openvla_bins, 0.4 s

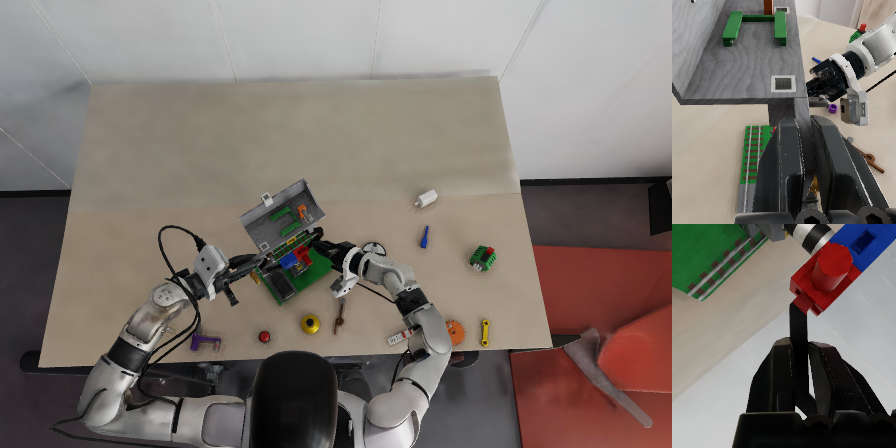R -43 47 1045, -79 -33 52, -58 13 -80, 10. L -160 70 879, 77 -37 52, 57 76 -31, 8. Camera 1092, 1 -38 -92

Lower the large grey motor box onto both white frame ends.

128 128 128 128 128 128 0 127 128 130 129 130 128 0
